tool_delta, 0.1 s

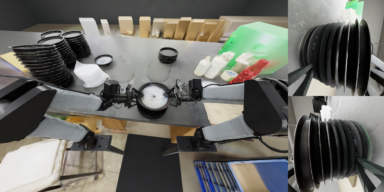R 150 461 328, -93 33 16, 34 94 3, 95. L -28 460 319, 91 36 21, 37 -93 -1, 97. Camera 574, 1 80 60, 100 -1 0

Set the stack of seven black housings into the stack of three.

R501506504494500501465 L502493502505502498464
